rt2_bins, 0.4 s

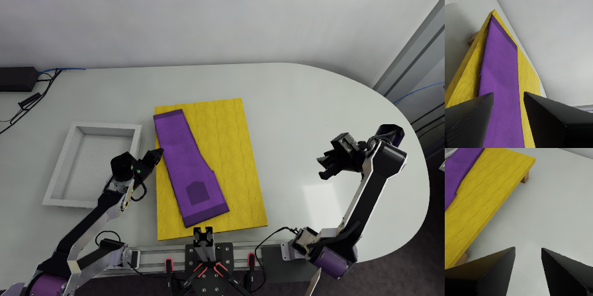R 235 -352 271, 49 31 -82, 55 -83 1, 31. L 324 166 168, 80 -42 -43, 17 -53 83, 36. Camera -100 -25 1004, 46 -3 -89, -5 -100 1

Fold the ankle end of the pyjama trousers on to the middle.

0 128 128 128 128 128 128 165 105 167 164 129 128 127 151
